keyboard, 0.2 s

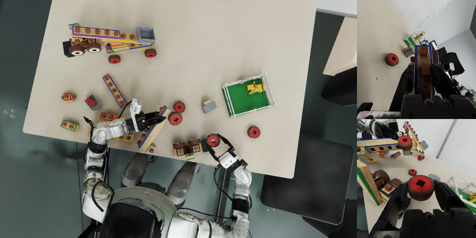R 138 825 -24, -61 18 77, 74 -22 64, 51. L -60 792 69, 94 17 29, 30 -81 -50, 31. Camera 935, 0 100 7, 100 0 0

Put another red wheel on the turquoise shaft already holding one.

R> a20 r1 w17 i2 q5 l2 x40 L> d2 r4 w1 k1 e4 l3 x31
